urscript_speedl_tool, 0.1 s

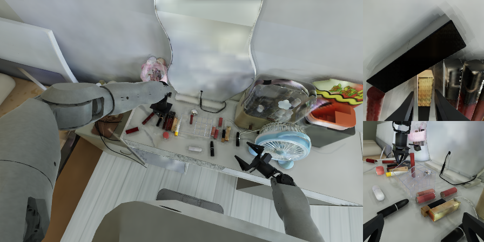R 295 837 215, -71 6 70, 70 0 71, 89. L -108 914 435, -6 98 -17, 94 0 -33, 23. Base. Head 15 66. Camera 931, 0 92 40, 100 0 0

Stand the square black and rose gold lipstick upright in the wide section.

speedl(in_tool([0.000, 0.000, 0.000, 0.00, 0.00, 0.00]), a=5) # right
rq_move(2) # right
speedl(in_tool([0.003, 0.003, 0.006, 0.00, 0.00, 0.00]), a=5) # left
rq_move(203) # left
set_base([0.000, 0.000, 0.00])
set_head([0.00, 0.00])
